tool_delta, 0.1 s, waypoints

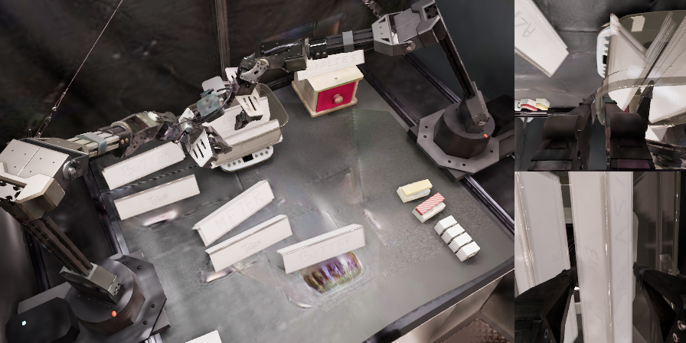R -67 845 754, -38 92 2, -42 -19 89, 62. L -73 809 627, 66 70 28, -40 1 92, 3. Camera 928, 0 82 57, 100 0 0

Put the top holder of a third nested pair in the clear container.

R500499500500500501503 L499500500500500499497
